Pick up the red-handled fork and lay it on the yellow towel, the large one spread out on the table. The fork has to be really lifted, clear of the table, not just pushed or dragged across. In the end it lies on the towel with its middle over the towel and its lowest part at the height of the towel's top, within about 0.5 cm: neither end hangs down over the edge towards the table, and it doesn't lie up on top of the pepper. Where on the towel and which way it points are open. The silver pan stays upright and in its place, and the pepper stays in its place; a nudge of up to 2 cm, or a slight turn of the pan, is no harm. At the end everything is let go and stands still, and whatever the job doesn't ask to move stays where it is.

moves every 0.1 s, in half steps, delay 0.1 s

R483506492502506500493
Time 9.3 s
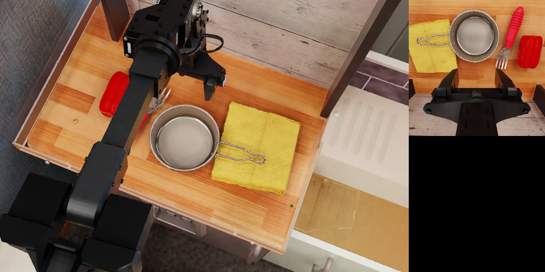C572 R492664320503600493407505536053

R464514480502508500493
R445522470502508502500
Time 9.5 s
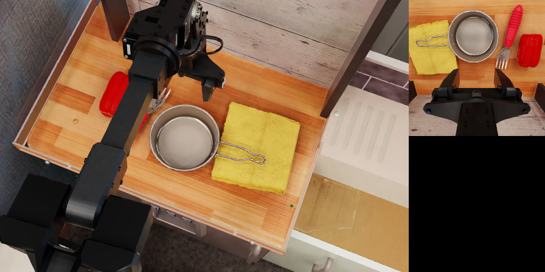C572 R490665319503600494409505541047

R433524464500506502500
R435524467500504502500
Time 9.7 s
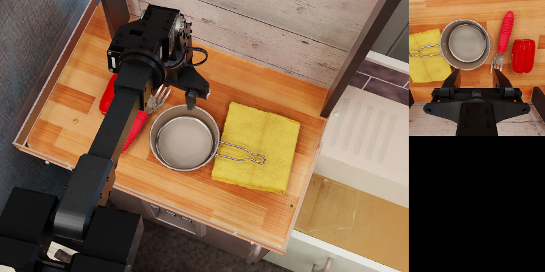C572 R486666317503600495410504543047

R437528467500504502500
R441530469500504502500
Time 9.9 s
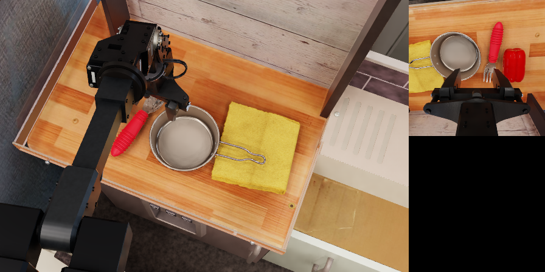C572 R478669313502600497412503547047

R451528472500502502500
R466518480
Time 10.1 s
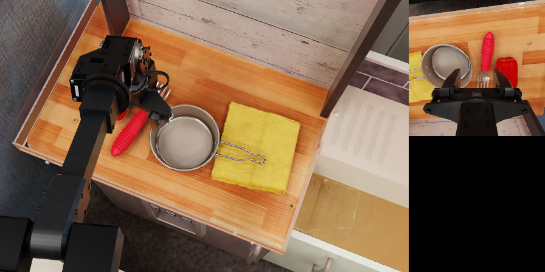C572 R474672312502600498412502548047

R474518483498502500500
R477522485500504500500
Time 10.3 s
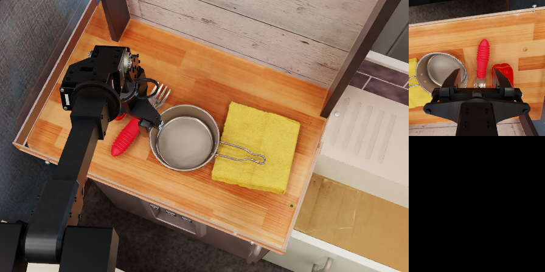C572 R471674310501600499413502550047

R480522484
R483518486498502500500
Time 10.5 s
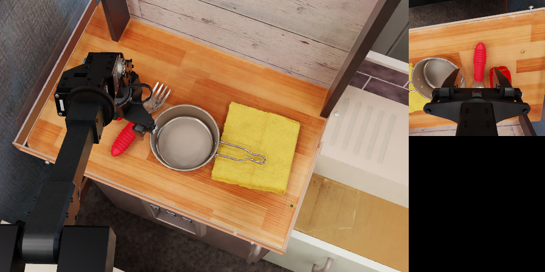C572 R470676309501600500414501551047

R485516488
R489512489
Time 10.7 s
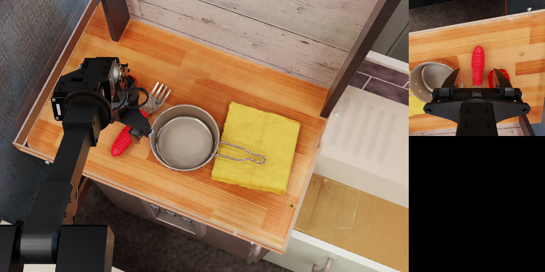C572 R468677309501600500415501552047

R493514491498502502500
R495518491500504502500
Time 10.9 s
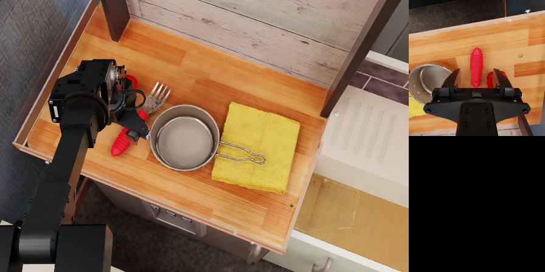C572 R468677309501600501415501552047

R495518489500506500500
R495516489
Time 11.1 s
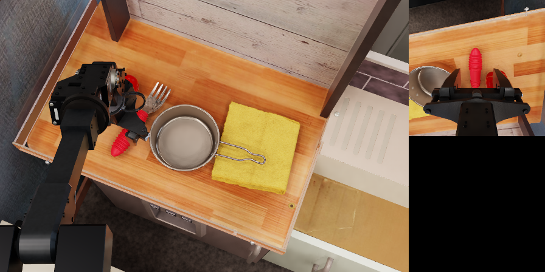C572 R468678309501600503416499554047

R495510491
R497506492
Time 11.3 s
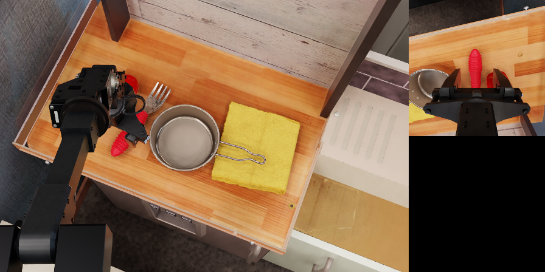C572 R467679309501600504417498556047

R497504492
R497506494
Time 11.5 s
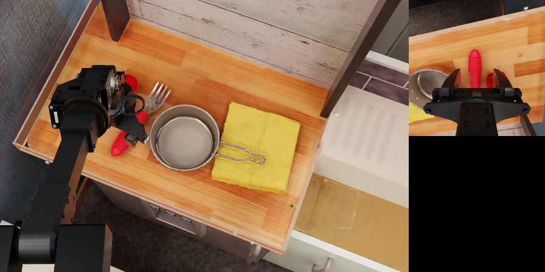C572 R467679309501600503417499556047

R497506492
R497504492
R499504494
R498504496
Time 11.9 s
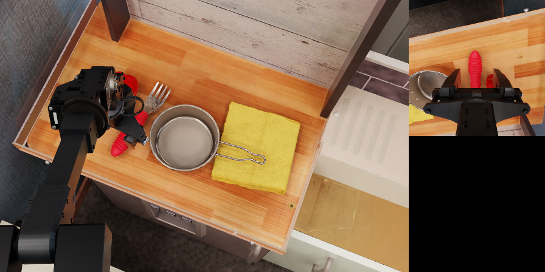C572 R467679308501600503417499555047

hold
hold
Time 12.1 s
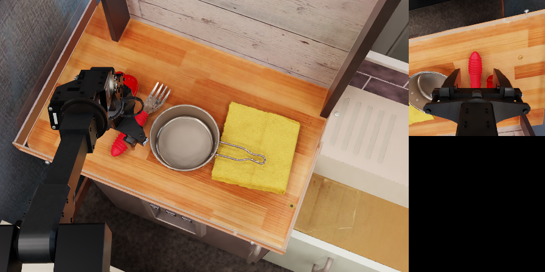C572 R467679308501600503417499555047

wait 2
R498518500
R498534498
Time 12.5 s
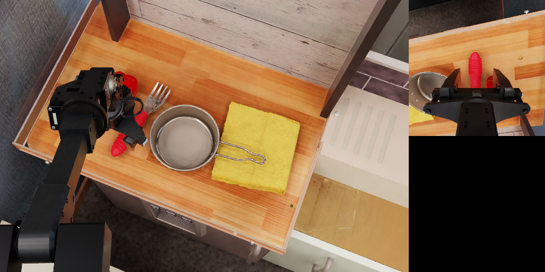C572 R467680308501600502417499555047

R498544498
R498542498
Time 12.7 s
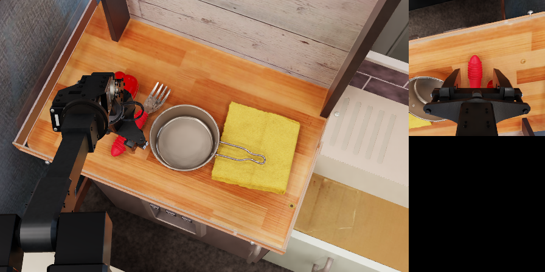C572 R467685308501600502417500555047

R500530500
R500518500
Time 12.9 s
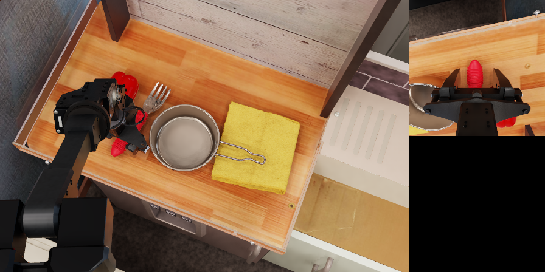C572 R467688308501600502417500555047

R500506502502500500460
R500502502502500500460
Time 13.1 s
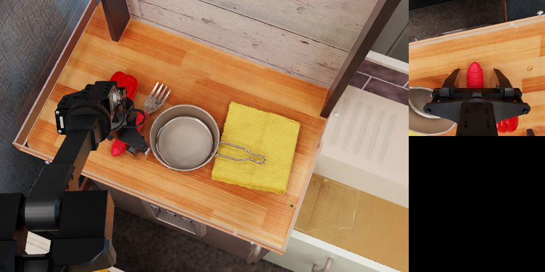C572 R467689308501600502417500555040

R500500502502500500468
R500500502502500500476
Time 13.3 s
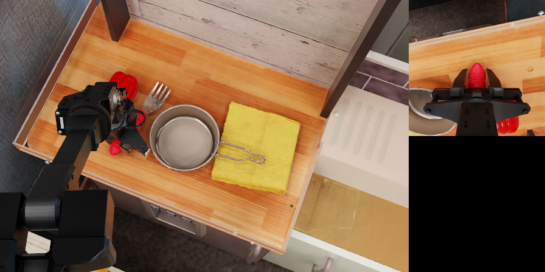C572 R467689308501600502417500555025

R500500502502500500476
R500500502502500500476
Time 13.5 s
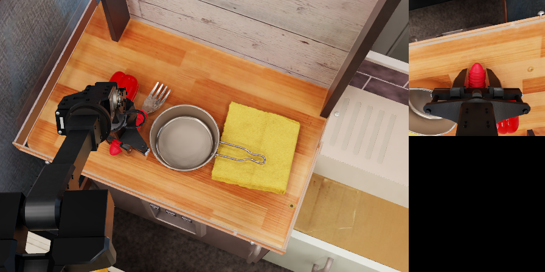C572 R467689308501600502417500555025

R500488502
R500476502
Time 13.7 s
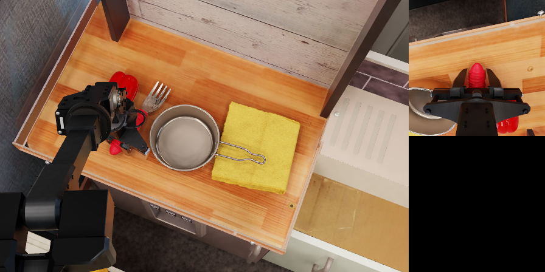C572 R467689308501600502417500555025

R502460498
R504444500
